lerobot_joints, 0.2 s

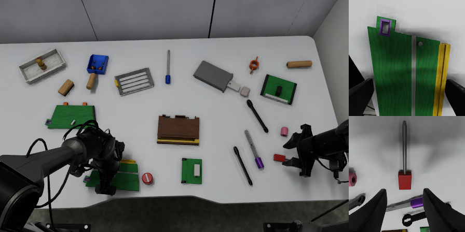R joints -26 94 -40 27 46 55, 231 -328 48, 7 31 -95, -98 20 -1, 46. L joints -27 99 -39 -4 41 -107, 189 187 19, -9 1 -100, 99 -10 -9, 100. Camera 9 2 853, 40 0 -92, -1 -100 -1
{"right_j1.pos": -25.9, "right_j2.pos": 94.3, "right_j3.pos": -39.7, "right_j4.pos": 26.6, "right_j5.pos": 46.4, "right_j6.pos": 55.0, "right_grip.pos": 46, "left_j1.pos": -27.5, "left_j2.pos": 98.9, "left_j3.pos": -39.2, "left_j4.pos": -4.2, "left_j5.pos": 41.4, "left_j6.pos": -106.6, "left_grip.pos": 100}

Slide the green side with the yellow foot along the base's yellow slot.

{"right_j1.pos": -25.9, "right_j2.pos": 94.3, "right_j3.pos": -39.7, "right_j4.pos": 26.6, "right_j5.pos": 46.4, "right_j6.pos": 55.0, "right_grip.pos": 47, "left_j1.pos": -27.5, "left_j2.pos": 99.0, "left_j3.pos": -39.1, "left_j4.pos": -4.2, "left_j5.pos": 41.4, "left_j6.pos": -106.6, "left_grip.pos": 60}
